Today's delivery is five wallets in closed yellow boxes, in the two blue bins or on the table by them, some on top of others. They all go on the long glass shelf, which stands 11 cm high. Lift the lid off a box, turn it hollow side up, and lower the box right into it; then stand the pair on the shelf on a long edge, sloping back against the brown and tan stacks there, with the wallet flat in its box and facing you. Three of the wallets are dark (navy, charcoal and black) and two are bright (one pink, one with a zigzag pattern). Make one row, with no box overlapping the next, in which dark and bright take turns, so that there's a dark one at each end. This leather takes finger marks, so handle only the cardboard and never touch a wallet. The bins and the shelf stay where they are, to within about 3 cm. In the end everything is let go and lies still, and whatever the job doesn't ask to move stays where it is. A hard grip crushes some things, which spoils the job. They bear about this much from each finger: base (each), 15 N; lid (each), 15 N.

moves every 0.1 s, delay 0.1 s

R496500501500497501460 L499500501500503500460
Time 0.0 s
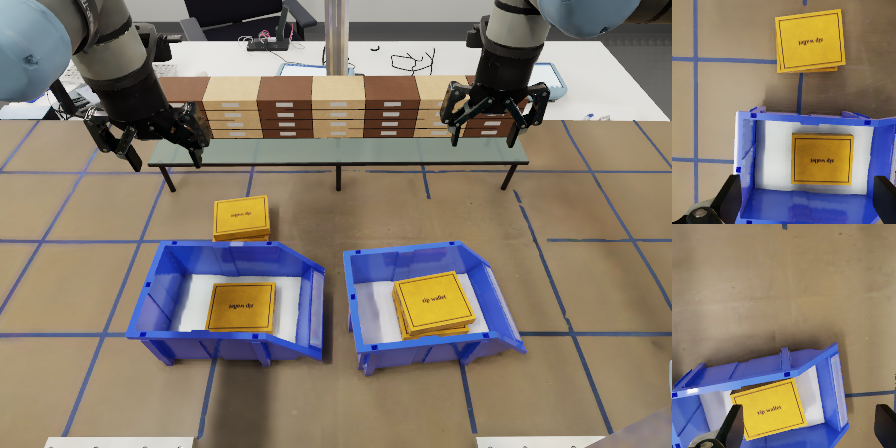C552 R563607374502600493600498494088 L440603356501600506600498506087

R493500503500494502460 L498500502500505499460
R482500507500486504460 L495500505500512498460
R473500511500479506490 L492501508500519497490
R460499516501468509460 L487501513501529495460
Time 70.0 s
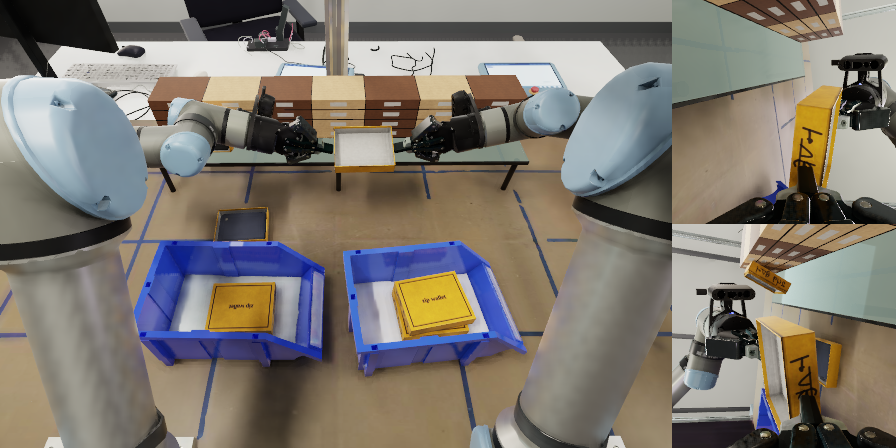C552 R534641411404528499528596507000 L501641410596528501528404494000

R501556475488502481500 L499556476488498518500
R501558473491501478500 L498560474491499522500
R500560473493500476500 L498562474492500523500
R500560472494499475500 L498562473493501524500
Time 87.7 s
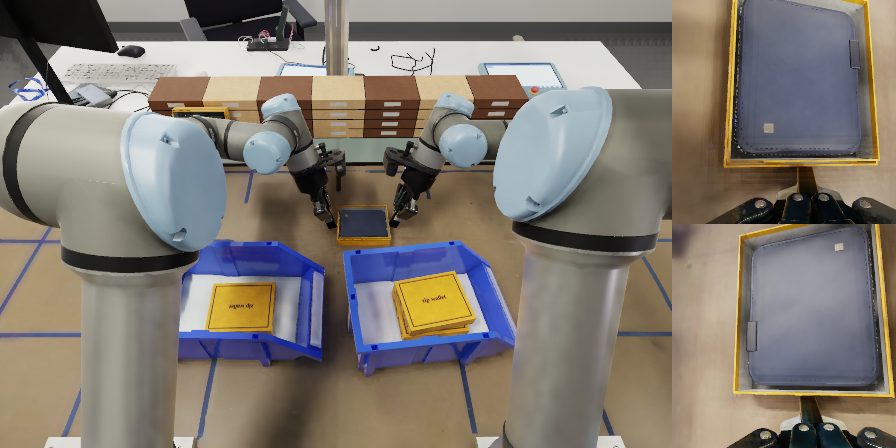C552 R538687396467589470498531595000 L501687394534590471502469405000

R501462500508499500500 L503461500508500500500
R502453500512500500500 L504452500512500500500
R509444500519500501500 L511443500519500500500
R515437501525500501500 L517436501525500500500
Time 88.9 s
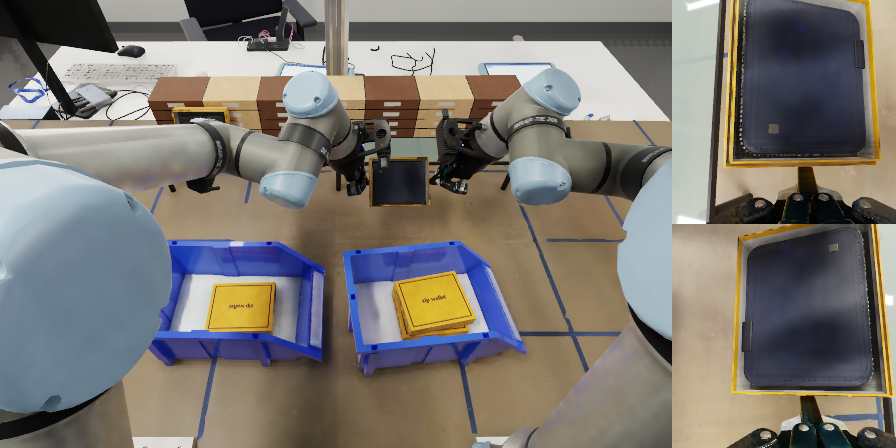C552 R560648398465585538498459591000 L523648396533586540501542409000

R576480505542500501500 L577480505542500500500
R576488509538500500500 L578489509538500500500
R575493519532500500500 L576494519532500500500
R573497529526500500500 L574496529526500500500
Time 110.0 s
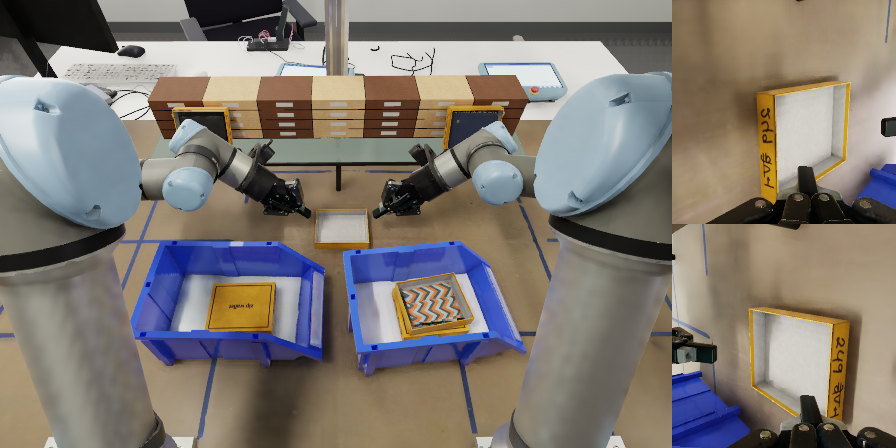C552 R526670394426566490565575509000 L488669392572569495569428494000

R528425470535462490500 L524425462532528513500
R537431459538457489500 L534432449535532515500
R548447445539452488500 L545449434536536516500
R557462434540449488500 L553463423536539518500
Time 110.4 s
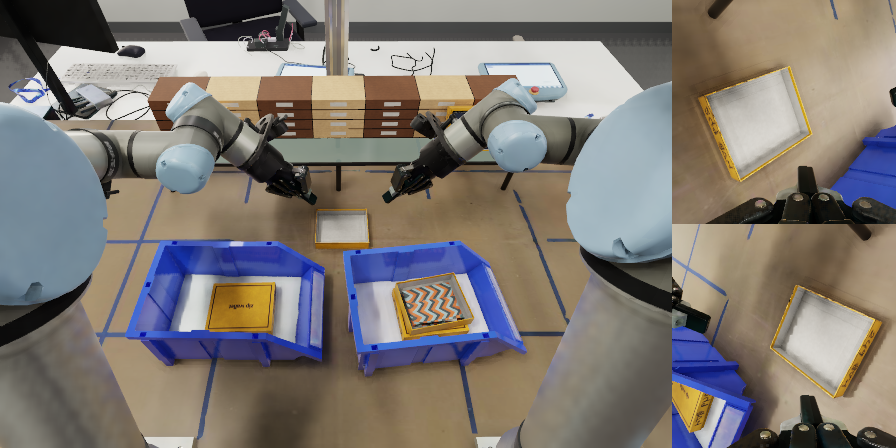C552 R532652386435575489562560551000 L494651383563577499570442460000

R563477425539446488500 L560477414534541519500
R567487419537445488500 L564487408533542519500
R569494417534446488500 L566494407530541519500
R569498416531448488500 L566498407527540519500
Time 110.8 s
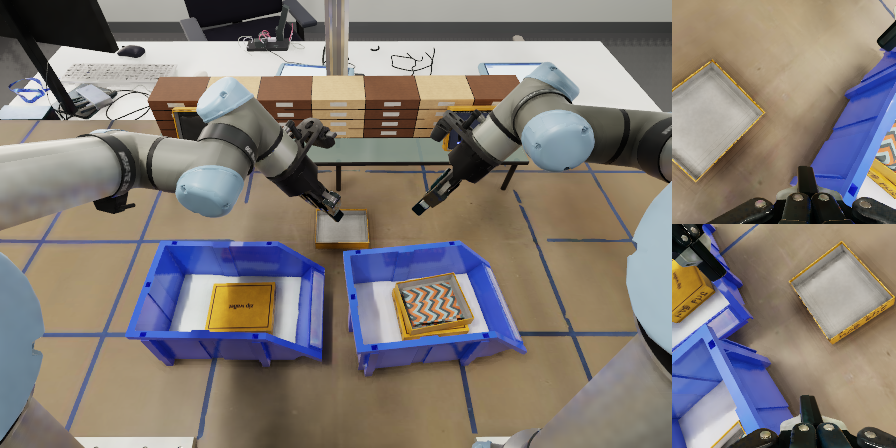C552 R547646368449585489535532588000 L509646363551586502557468424000

R565507421527452489500 L562507413523537517500
R561514426524456490500 L558515418519534516500
R551527437519463491500 L549527431515528513500
R543536447515469493500 L541537442512523511500
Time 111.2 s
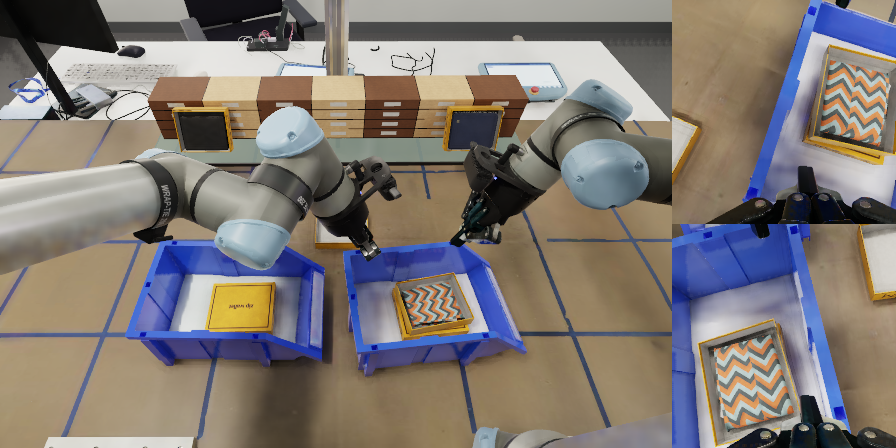C552 R562648349460591491499509600000 L524648342539592505534491406000

R531543463511478495500 L529544458508516508500
R521546475507485496500 L519548472505511505500
R513540486504492498500 L510541483503507503500
R508532492502496498500 L505534491502504502500
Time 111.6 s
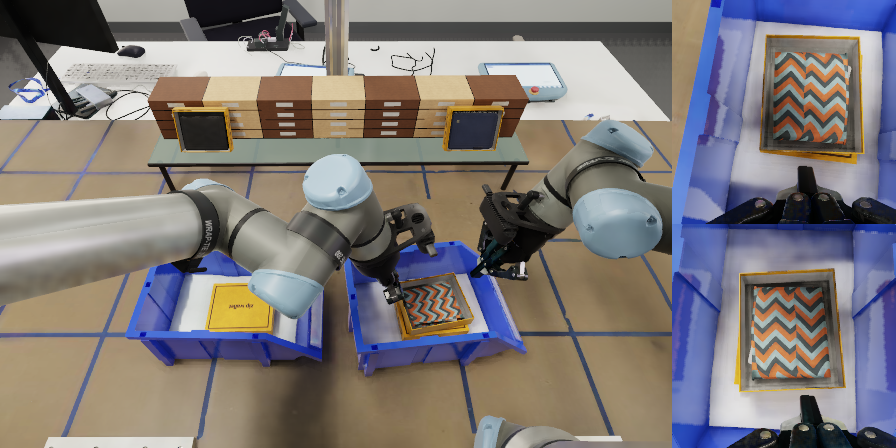C552 R569658341466594493481501598000 L531658333534594507522499402000

R505522496 L502523495
R503513498 L500515497
R502507499 L499509498
R502504500 L499505499
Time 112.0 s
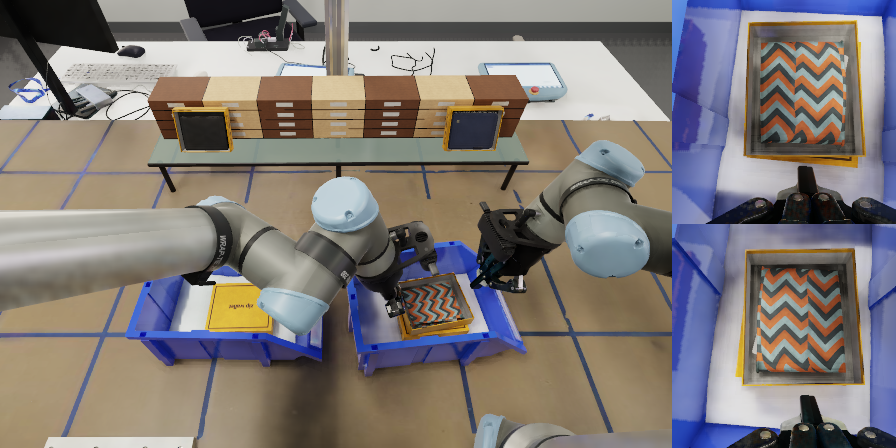C552 R569663340467594493480500598000 L532663331534594507520500402000

R502502500 L499503499
L499502499
L499502499
hold
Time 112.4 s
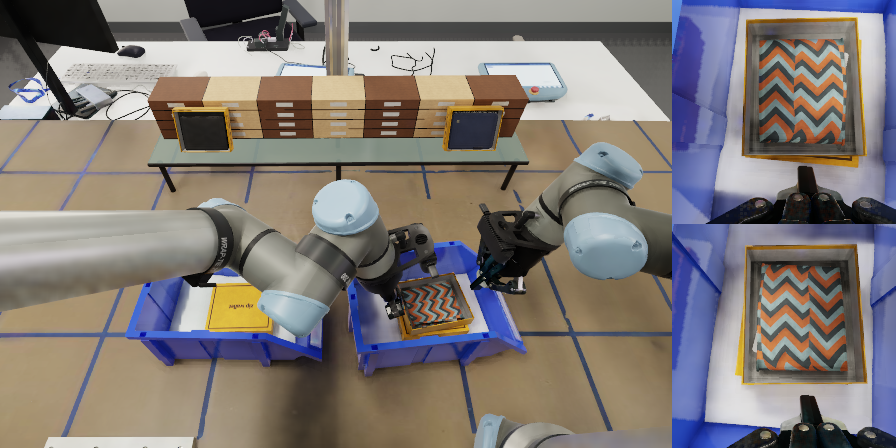C552 R570664340467594493480500598000 L532664331533594507520500402000

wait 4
R499502500 L500502501
R499505501 L500505501
R499509501 L500508501
R499513500 L499512500
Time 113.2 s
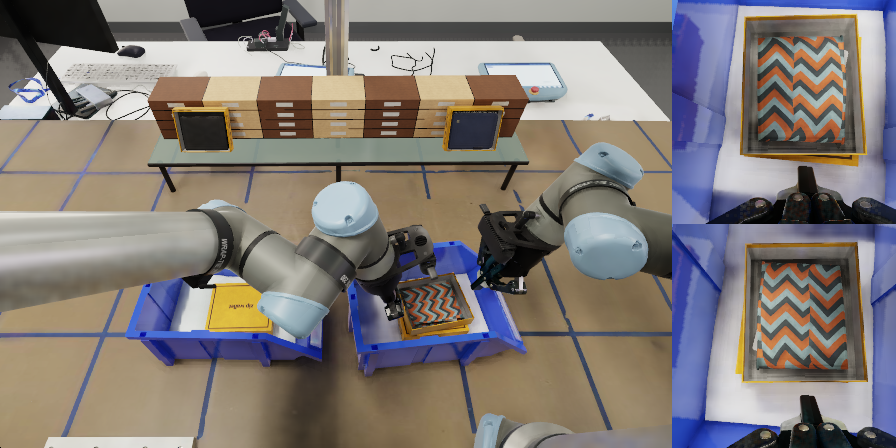C552 R570664340467594493480500598000 L532665331533594507520500402000

R499515500 L499514500
R499513499 L499512500
R499514499 L500513501
R499514500 L500513501
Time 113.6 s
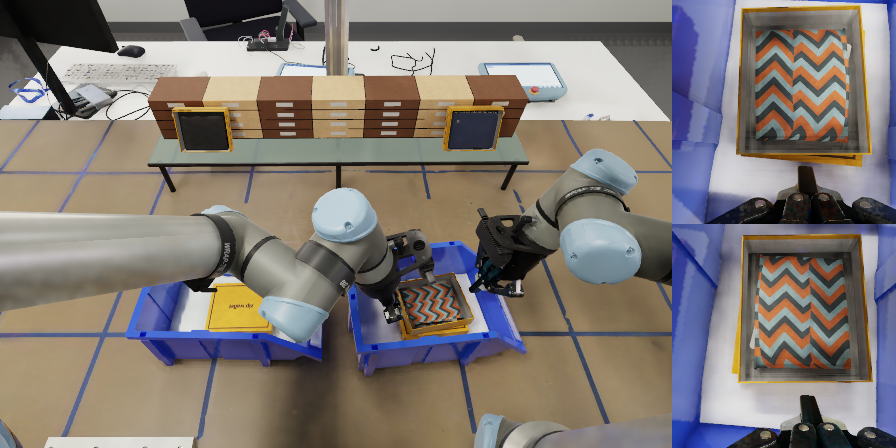C552 R570668340467594493480500598000 L532668331533594507520500402000

R499514500 L500513501
R498512499 L502511501
R496509499 L503509501
R494506498 L506506501
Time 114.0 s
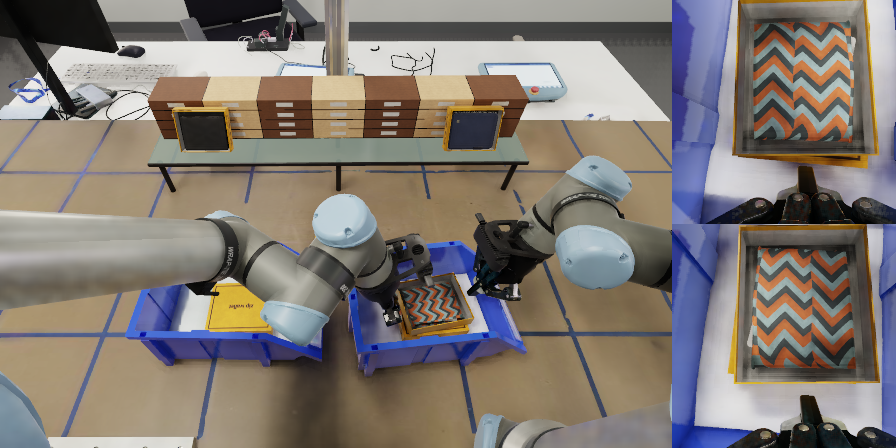C552 R570671340467594493480500598000 L532671331533594507520500402000

R492504498 L508504502
R492502498 L507502502
R493502499 L506500502
R495501499 L504499502
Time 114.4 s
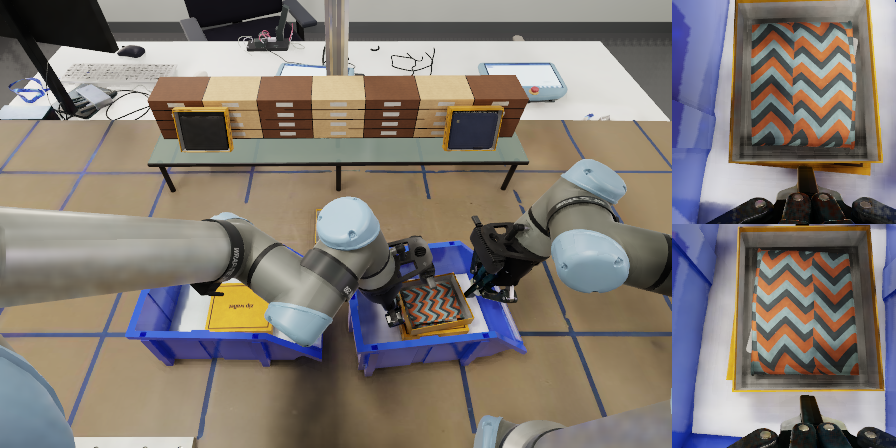C552 R568671340467594493480500598000 L533672331533594507520500402000

R497501499 L503499501
R498501500 L502499501
hold
hold
hold
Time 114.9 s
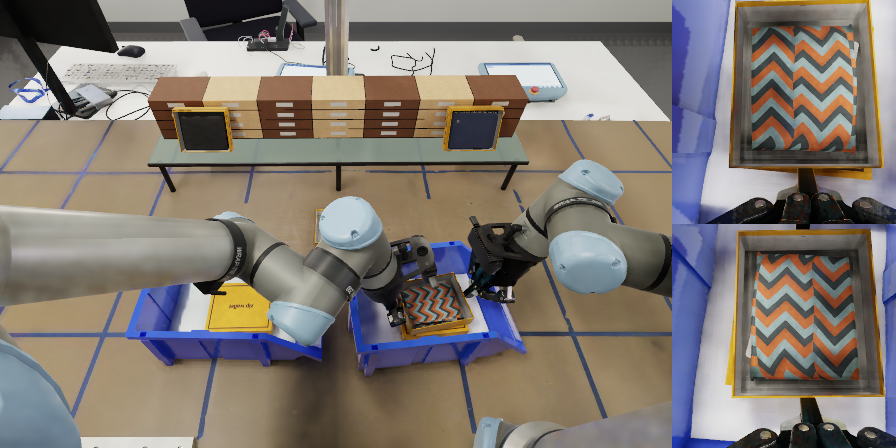C552 R568672340467594493480500598000 L534672332533594507520500402000

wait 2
R499494499 L501493500
R499488499 L501487500
R499472498 L501472500
R500458499 L501457500
R500445499 L501444500
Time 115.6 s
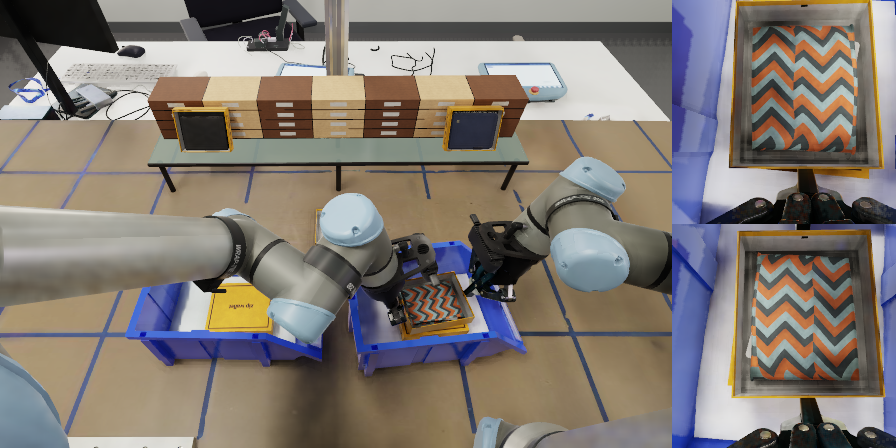C552 R568668339467594493480500598000 L533668332533594507520500402000

R500436500 L501434500
R496435504 L497433505
R492436508499501501500 L493434509499501499500
R481449519498502501500 L482447522498502500500
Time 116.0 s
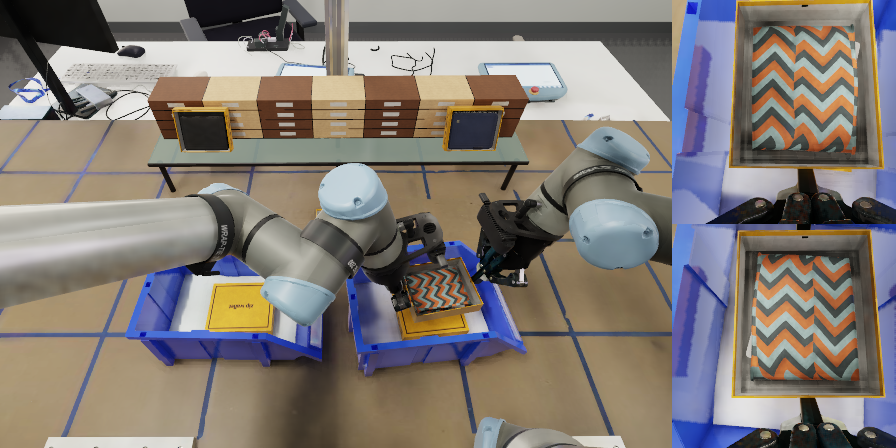C552 R567653340467594493480501598000 L533654332533594507520500402000

R471462529498503501500 L472459534497504500500
R458476544496505502500 L459472550496505501500
R448488555495506502500 L449482563495507501500
R438495566494507502500 L439489575495508501500
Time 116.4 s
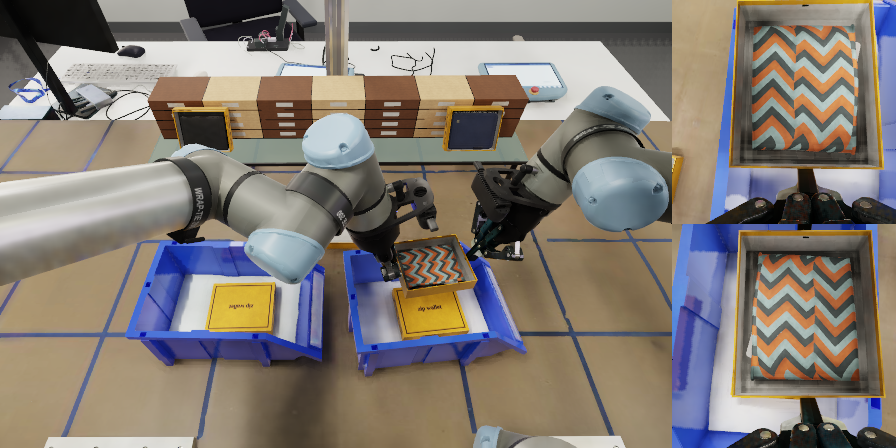C552 R560645348466594491483503599000 L526645341532595503517497401000

R432499574494508502500 L432493583494509501500
R428500578494509503500 L429496588493509501500
R426501580494509503500 L427497590493509502500
R429508577494508503500 L430505586493508502500
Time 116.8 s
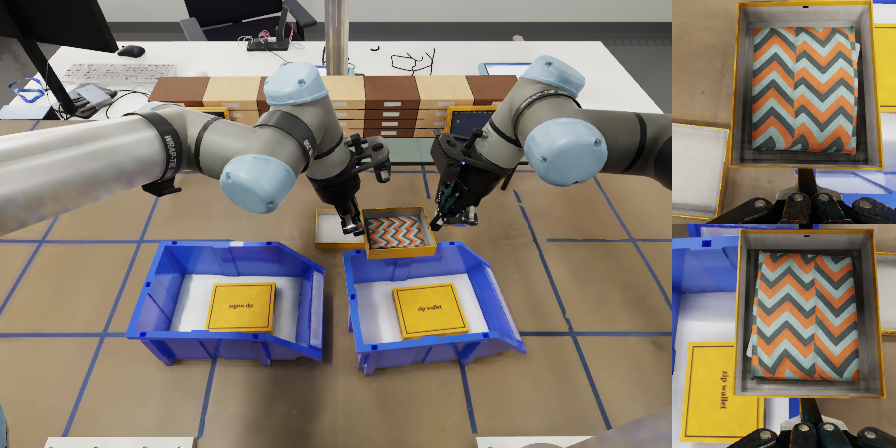C552 R545645365464592489490508599000 L510643362530595496510493401000

R432515573494508503500 L434512582494508502500
R442530562495506502500 L443527570495507501500
R450542553496506502500 L452540559496506501500
R464554538497504502500 L465553542497504501500
